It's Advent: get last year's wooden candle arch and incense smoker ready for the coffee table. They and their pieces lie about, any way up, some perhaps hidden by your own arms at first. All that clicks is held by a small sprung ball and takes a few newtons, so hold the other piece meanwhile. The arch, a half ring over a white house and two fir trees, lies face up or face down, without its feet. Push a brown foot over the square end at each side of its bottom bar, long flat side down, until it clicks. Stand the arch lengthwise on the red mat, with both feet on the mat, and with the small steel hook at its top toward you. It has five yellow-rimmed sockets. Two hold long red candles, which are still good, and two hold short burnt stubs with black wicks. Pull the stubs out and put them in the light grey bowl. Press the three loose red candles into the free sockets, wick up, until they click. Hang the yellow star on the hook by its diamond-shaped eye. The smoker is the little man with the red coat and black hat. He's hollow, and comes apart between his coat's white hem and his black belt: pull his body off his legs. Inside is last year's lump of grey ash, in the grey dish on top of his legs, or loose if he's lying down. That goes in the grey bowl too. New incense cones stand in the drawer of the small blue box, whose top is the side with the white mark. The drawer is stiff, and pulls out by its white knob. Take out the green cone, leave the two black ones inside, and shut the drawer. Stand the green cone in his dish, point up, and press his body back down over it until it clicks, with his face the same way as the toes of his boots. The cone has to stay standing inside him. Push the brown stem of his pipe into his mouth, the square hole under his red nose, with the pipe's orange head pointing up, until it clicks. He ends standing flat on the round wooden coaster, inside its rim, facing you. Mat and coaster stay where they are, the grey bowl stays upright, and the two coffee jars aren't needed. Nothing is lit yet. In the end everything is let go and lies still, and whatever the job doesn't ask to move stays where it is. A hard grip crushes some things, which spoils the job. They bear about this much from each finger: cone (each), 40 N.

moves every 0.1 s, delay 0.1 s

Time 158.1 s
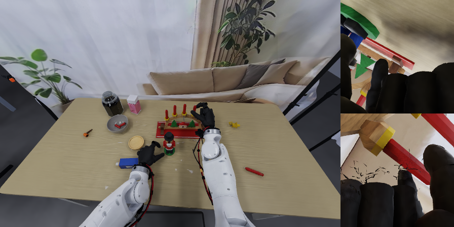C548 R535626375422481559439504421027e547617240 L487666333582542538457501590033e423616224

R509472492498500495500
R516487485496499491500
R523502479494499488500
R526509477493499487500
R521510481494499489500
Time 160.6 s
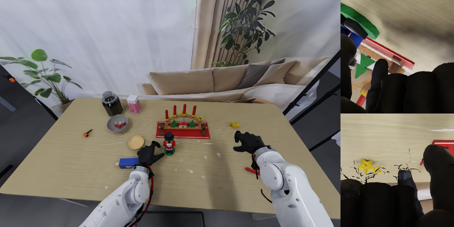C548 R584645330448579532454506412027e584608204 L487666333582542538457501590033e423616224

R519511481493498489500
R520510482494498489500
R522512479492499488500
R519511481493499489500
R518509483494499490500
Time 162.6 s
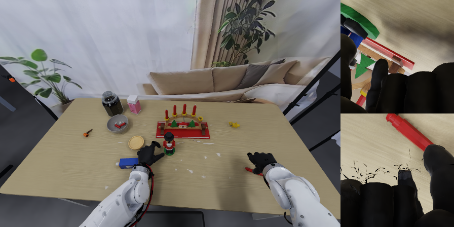C548 R606662310484598508459501409027e593599197 L487666333582542538457501590033e423616224

hold
R500510500499499500500
R500521500
R500522500
R500519500
R500513500
R499509500
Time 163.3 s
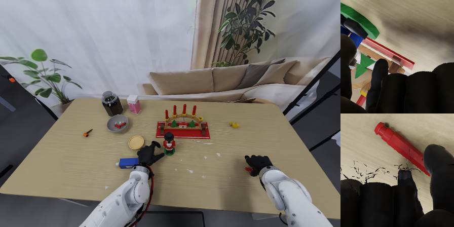C548 R606671309484598507460500408027e593600198 L487666333582542538457501590033e423616224

R499505501500500500496
R500504501
R500503500500500500494
R500503500499500500495
R500502499499501500494
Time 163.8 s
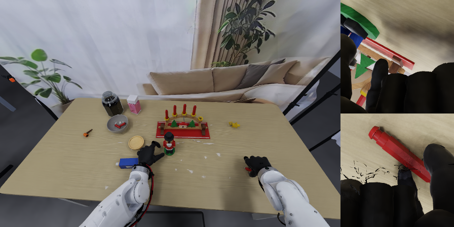C548 R606672310484598507460500408025e592601199 L487666333582542538457501590033e423616224

R500502498
R500501499500500500483
R500501499500500500486
R500500499500500500492
R500500500500500500493
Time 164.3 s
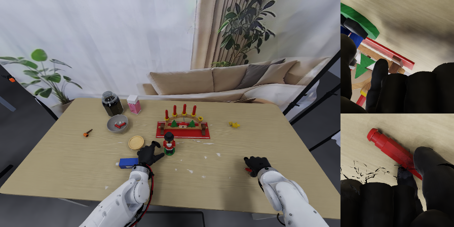C548 R606673309484598506460499409013e592601198 L487666333582542538457501590033e423616224

R500488500500500500493
R500476500
R500468502
R500468501
R500480501
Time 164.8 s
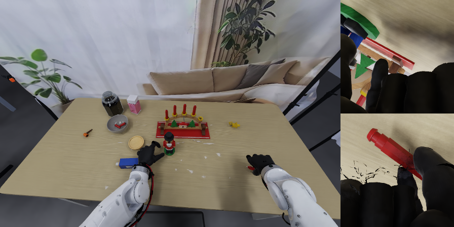C548 R606664309484598506459499409013e593599197 L487666333582542538457501590033e423616224

R500492501
hold
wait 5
R491494510504501506493
R481488520507502512493
R485488519507501510493
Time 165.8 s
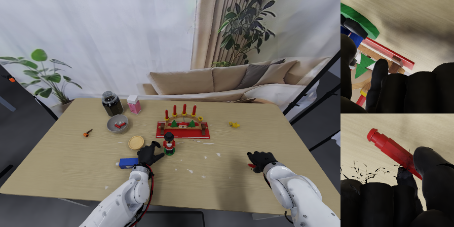C548 R602659312476596511458500409013e593600197 L487666333582542538457501590033e423616224

R485487520507501510493
R481486522508503513493
R485489518507502510493
R485489518506502510493
R481487522508502513493
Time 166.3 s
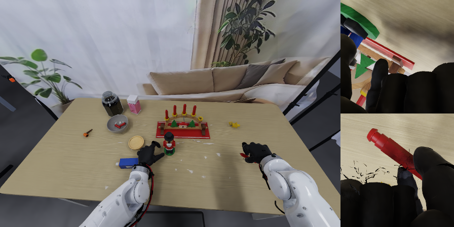C548 R593653321458588523456502410013e589604201 L487666333582542538457501590033e423616224

R485489519507502510493
R485491518506502510493
R481488522507502513493
R484490518506502510493
R484490519507502510493
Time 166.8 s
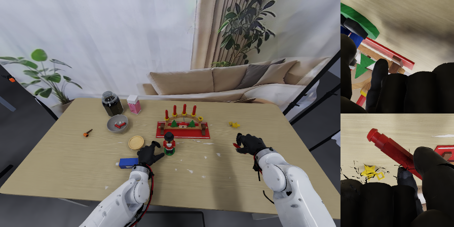C548 R585647331444576533453503412013e584609205 L487666333582542538457501590033e423616224

R480488523508502513493
R484491518506501510493
R484491518506502510493
R480488522508502513493
R483490519506502511493
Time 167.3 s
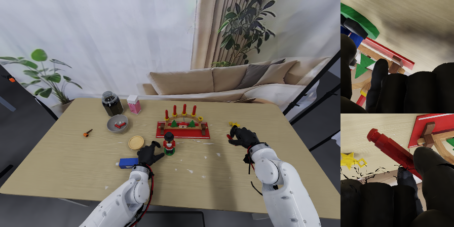C548 R577641340432559543449504414013e578613211 L487666333582542538457501590033e423616224

R484491519506502511493
R481488523508502513493
R483491518506501510493
R483491518506502510493
R480488523508502513493
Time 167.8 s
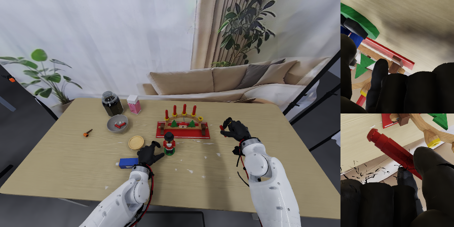C548 R568635351423537552445504417013e570616218 L487666333582542538457501590033e423616224

R482490518506501511493e491504514
R483491519506502511493
R480489523507502513493
R482491518506501510493
R483490518506501510493
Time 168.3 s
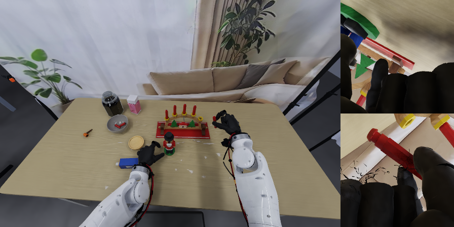C548 R559630360419515557442502418013e564618225 L487666333582542538457501590033e423616224

R480488522507502513493
R482490519506501510493
R484493516505501509493
R486493516505502509493
R485493515505501509493
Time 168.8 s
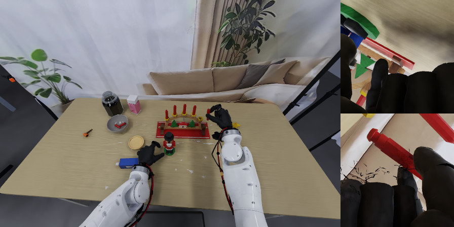C548 R551625368420494560440501420013e557619233 L487666333582542538457501590033e423616224

R488494513504501507493
R493498508502501504493
R495503504
R497508503
R497509503500500501493
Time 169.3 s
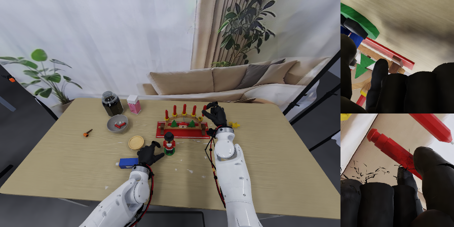C548 R548624373422485561439500421013e554618238 L487666333582542538457501590033e423616224

R497508502501500502493
R497507502
R497508503
R497506503500500501493
R497503501
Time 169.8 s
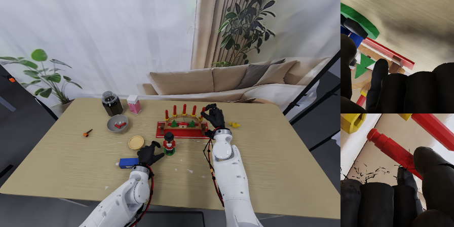C548 R547628374422483561439499421013e553618239 L487666333582542538457501590033e423616224

R498501501
hold
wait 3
R499503501
R499506501
R499506501
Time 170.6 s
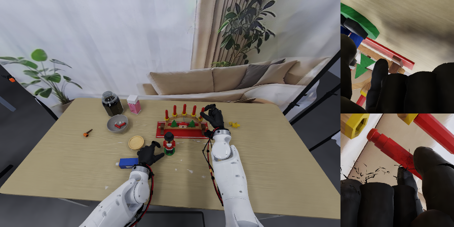C548 R546629374422482560439499421013e553618240 L487666333582542538457501590033e423616224

R499506501
R500507500
R500508500
R500508500
R500508500
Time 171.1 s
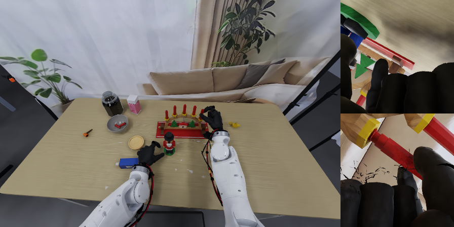C548 R546632374423482561439499421013e553618241 L487666333582542538457501590033e423616224

R500508500
R500508500
R500508500
R500510500
R500509500
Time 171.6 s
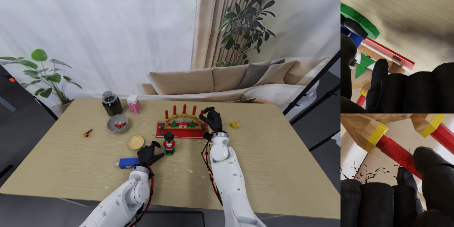C548 R546634374423481560439499421013e553617242 L487666333582542538457501590033e423616224

R500505499
R500504499
R500504499
R500505499
R500505499
R500504499
R500504499
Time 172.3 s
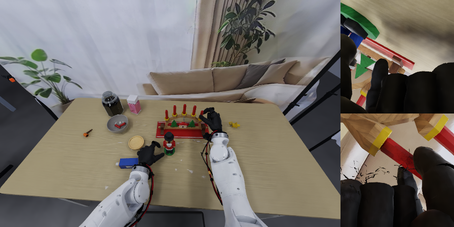C548 R546635374422481560439499421013e554617242 L487666333582542538457501590033e423616224

R500504499
R500504499
R500504499
R500501499499500500530
R499498499500500500530
R499498499500500500516
R499495501
R499481500
R499466500
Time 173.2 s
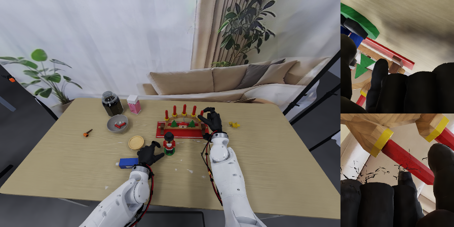C548 R546634374422483561439498421033e554618241 L487666333582542538457501590033e423616224

R494454494501497496500
R489453489499494492500
R482453483498492488500
R478453479497490485500
R476461478497489484500
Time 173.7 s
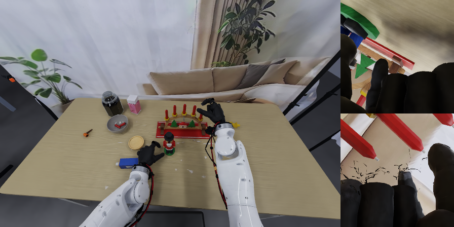C548 R539614368414500552448502414033e557618234 L487666333582542538457501590033e423616224

R477467478498489484500
R476480478497489485500e524498496
R476487478496489485500e524497499
R476494478496489484505
R476494478497489484505
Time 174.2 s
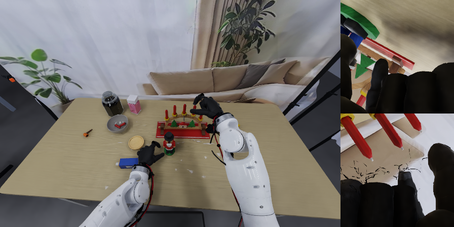C548 R528607358410526535466506406034e566618232 L487666333582542538457501590033e423616224

R475496478496489484508
R475498479496489485507
R476506480497489485505
R477514481497489486500
R483510487497493491500
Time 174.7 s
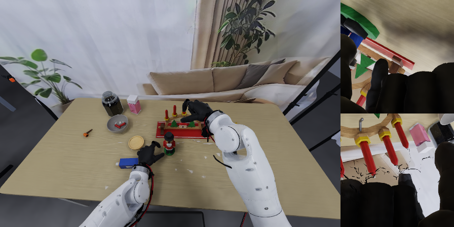C548 R517610347417553515486505401042e573616235 L487666333582542538457501590033e423616224

R485512488498494492500
R485517487498493491500
R485519487497493491500
R490512492498495494500
R492510495500497496500
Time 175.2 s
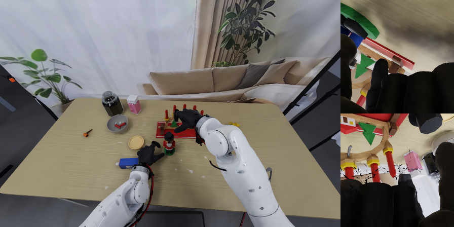C548 R509619340425567502498500400042e575615237 L487666333582542538457501590033e423616224

R493510497500498497500
R492510496
R494508497500498499500
R494506498500498498500
R495505499
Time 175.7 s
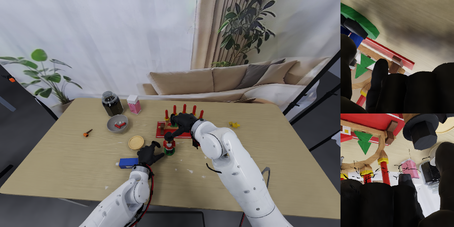C548 R506624339428570499501500400042e575615237 L487666333582542538457501590033e423616224

R495504498499499499500
R496504498
R496504499500499499500
R497502500
R498499500
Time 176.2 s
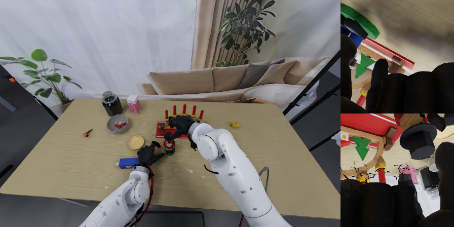C548 R505627338430571498502499400043e575615237 L487666333582542538457501590033e423616224

R499497501
R499497501
R499497501
R499497501
R499498500
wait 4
R495509500 L510502505
R491518501 L520503510
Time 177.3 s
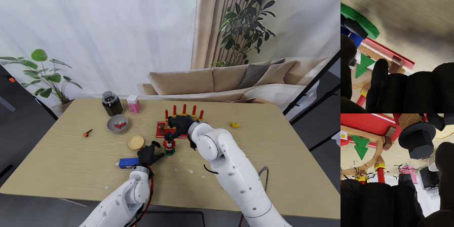C548 R504627338430571499502500400043e574615237 L488666334582542539457501590033e424616225

R490522499 L522502511
R492520499500501500500 L518502510
R494514499 L512502507
R496511499 L509501505
R498506500499500500460 L504501503501500501469
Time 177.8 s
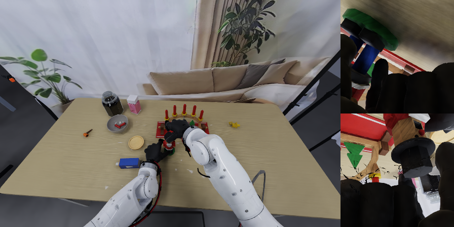C548 R500634338429571499502501400043e572616236 L496667338582542538457501590033e430618229

R499504500499500500460 L502500502501500501469
R500502500500500500477 L501501500500500501487
R500503500500500500477 L501502500500500500487
R500503499499500499477 L500502500500500500487
R501503499
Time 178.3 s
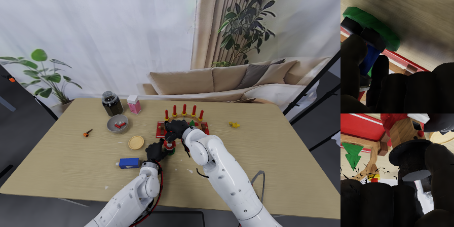C548 R500635338429571499502501400028e572616236 L497667339582541539457500590019e431618230

R501501499
R501499499
R501495499
R501491500
R500488501
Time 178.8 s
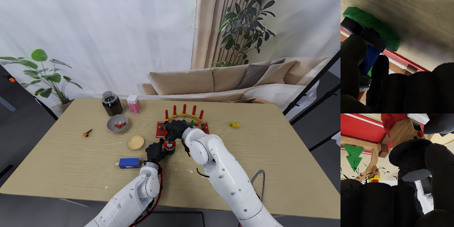C548 R500635338430572498501499400028e572616236 L497667339582541539457500590019e431618230

R499485501
R499485501
R500486502
R500485502
R500484502
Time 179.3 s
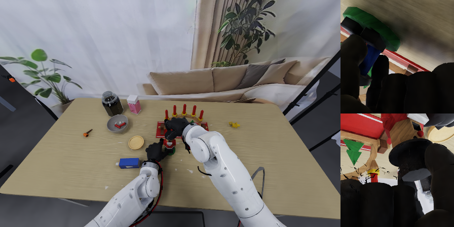C548 R500629338430572498502499400028e572616238 L497667339582541539457500590019e431618230

R500488502
R500489502
R500489501
R499488501
R499488501
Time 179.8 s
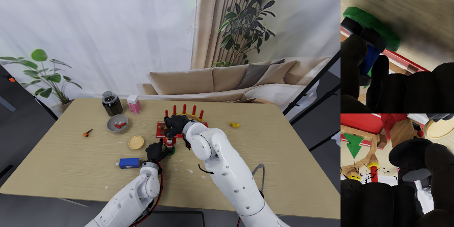C548 R500625338430572498502499400028e572616239 L497667339582541539457500590019e431618230

R500489501
R500489502
R500492502
R500494501
R500496501
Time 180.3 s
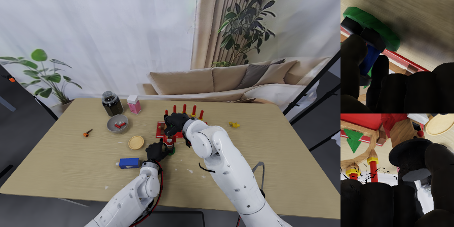C548 R500623338430572498502499400028e572616240 L497667339582541539457500590019e431618230

R500496501
R500497501
R500497501
R500497501
R500498501
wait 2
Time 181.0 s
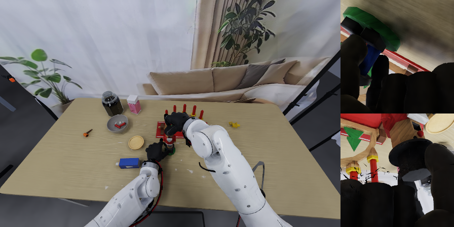C548 R500622338430571499502500400028e572616240 L497667339582541539457500590019e431618230

hold
R514503496 L500501500
R528507492
R534510491 L500500500
R533511490 L500500500500500500516
R534511488 L500500500500500500516
R532511489 L500500500500500500511
